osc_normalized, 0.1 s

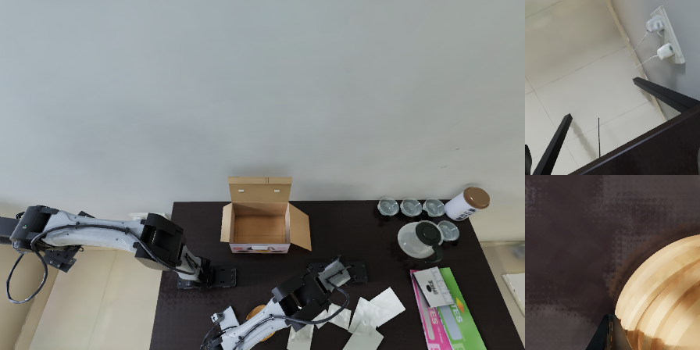R -182 92 13, 13 -20 -97, 57 -79 23, 0. L 65 543 254, 21 20 -96, 89 -45 10, 98. Camera -162 47 1001, 50 -2 -86, -3 -100 1

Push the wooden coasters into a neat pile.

[-0.002, -0.001, 0.000, 0.000, 0.000, 0.000, 1.00, 0.000, 0.000, 0.000, 0.000, 0.000, 0.000, -1.00]
